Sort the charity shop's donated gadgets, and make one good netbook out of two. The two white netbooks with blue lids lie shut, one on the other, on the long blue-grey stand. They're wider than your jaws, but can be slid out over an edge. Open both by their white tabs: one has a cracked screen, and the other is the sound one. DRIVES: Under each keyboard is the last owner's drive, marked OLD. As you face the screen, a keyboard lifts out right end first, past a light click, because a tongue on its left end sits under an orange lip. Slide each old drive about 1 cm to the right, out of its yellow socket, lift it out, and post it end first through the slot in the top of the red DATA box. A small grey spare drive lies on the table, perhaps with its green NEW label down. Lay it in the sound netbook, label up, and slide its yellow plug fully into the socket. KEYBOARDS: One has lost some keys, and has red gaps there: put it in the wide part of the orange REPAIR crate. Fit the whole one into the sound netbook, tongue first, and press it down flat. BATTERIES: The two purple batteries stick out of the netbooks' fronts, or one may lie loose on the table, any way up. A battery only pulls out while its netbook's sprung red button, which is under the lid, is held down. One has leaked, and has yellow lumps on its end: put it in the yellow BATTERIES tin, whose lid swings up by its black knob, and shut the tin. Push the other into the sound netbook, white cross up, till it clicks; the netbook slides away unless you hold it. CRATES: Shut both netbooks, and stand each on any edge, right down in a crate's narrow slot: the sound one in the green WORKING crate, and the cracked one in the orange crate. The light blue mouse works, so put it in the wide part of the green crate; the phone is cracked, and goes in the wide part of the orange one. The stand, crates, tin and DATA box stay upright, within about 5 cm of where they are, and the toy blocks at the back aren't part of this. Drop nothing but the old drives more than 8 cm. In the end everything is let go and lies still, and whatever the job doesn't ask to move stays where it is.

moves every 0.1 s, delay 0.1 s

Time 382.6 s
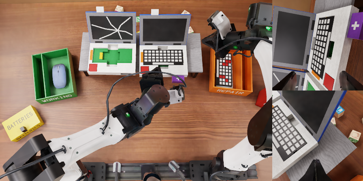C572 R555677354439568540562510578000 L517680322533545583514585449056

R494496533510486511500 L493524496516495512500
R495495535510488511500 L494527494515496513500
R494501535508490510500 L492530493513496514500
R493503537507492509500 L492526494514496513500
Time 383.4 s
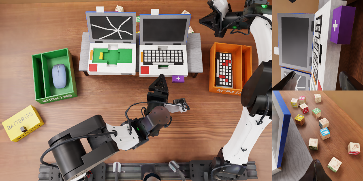C572 R555680377427556539549504587000 L520691322527519594505598479056

R487502528505495507500 L493514495508497509500
R485505523503495507500 L493516494506498510500
R485505519502495507500 L493513494505498509500
R487503514501495507500 L493510494504498507500
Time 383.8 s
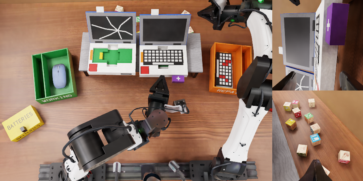C572 R554681386425553541547499588000 L520694323525511596501599488056

R489502507500496506500 L494508497502498506500
R489502502499497506500 L496506499501498505500
R489502499498497506500 L497503502501498503500
R489502499498497506500 L498501504
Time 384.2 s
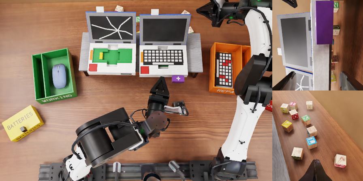C572 R554681388425551541547498588000 L520697323524511596496599490056

R490502499498497505500 L499500505
R490502499498497505500 L499499506
R491502499498497505500 L498498505
R494502499498498503500 L497497502
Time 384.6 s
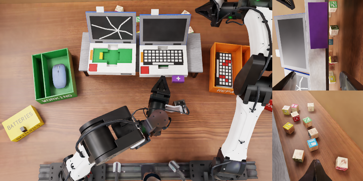C572 R552681389423550539545499589000 L521699325523511597495599490056

R498501499 L497497501
L497497500
L497497500
L497497500
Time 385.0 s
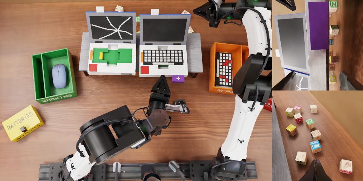C572 R551682388421548538544502590000 L521698325523511597495599490056

L497498500
L497499500
L497499500
L497500499
